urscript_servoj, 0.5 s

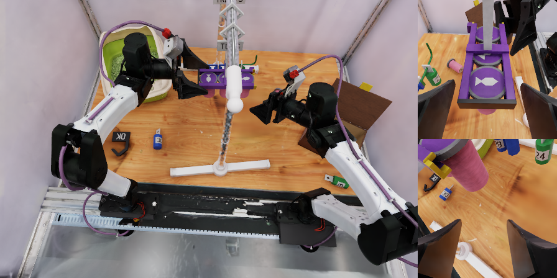R joints 20 56 44 -6 -28 9, 276 -114 258, 63 73 -27, 66 -69 -30, 57. L joints -13 82 63 18 73 1, 309 63 333, 5 -100 0, -100 -5 1, 87. Camera -193 27 921, 46 2 -89, 6 -100 1
servoj([0.3476, 0.9731, 0.7732, -0.1132, -0.4806, 0.1563]) # right
rq_move(88) # right
servoj([-0.2344, 1.4284, 1.0937, 0.3173, 1.2812, 0.0163]) # left
rq_move(0) # left

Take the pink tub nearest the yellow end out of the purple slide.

servoj([0.5611, 0.9164, 0.6209, 0.2535, -0.1821, -0.0229]) # right
rq_move(91) # right
